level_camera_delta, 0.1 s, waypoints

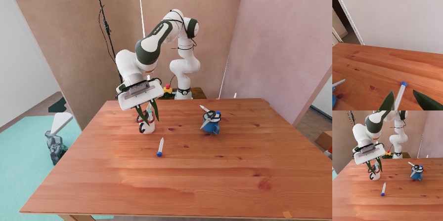R -70 350 441, 40 71 -58, -90 19 -38, 40. Camera 490, -2 55 83, 100 4 0

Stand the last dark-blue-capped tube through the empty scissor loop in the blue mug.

R510520470527521513501
